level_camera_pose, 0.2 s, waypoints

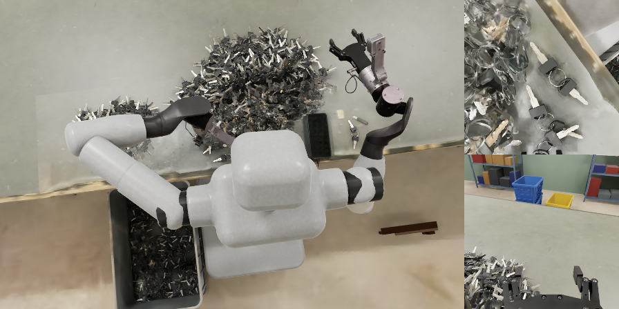R 349 1101 566, -39 24 89, 91 -2 41, 71. L -96 1335 312, 1 100 0, -49 0 -87, 41. Camera 1350, 0 98 18, 100 0 0
R587775392461524589591498541071 L476834328501600500451500413041

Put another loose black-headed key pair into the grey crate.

L476835328501600499450500413013
